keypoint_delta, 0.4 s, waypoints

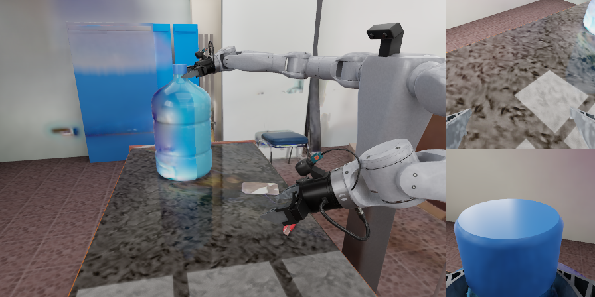R -180 127 1245, -84 27 -46, -48 1 88, 57. L 111 339 543, -72 54 44, 50 -4 86, 83. Camera 571, 0 34 94, 100 0 0

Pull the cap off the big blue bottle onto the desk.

R500488500480498535517497467 L476489516507497506498496511
